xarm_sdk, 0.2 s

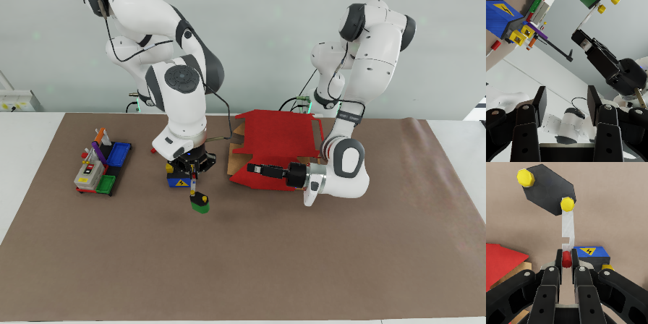R 579 -157 188, 0 -2 -100, 2 -100 2, 13. L 554 11 190, -16 -99 6, 62 -5 78, 45. Camera 1059 -56 891, -60 5 -80, 3 100 4
right.set_servo_cartesian([579.4, -157.3, 188.3, 178.6, 0.1, 1.0])
right.set_gripper_position(127)
left.set_servo_cartesian([554.3, 10.6, 189.6, 85.7, 38.5, -11.9])
left.set_gripper_position(438)

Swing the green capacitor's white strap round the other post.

right.set_servo_cartesian([568.0, -167.3, 205.4, 180.0, 0.5, 15.0])
right.set_gripper_position(4)
left.set_servo_cartesian([549.8, -1.1, 188.8, 86.4, 51.7, -5.4])
left.set_gripper_position(503)
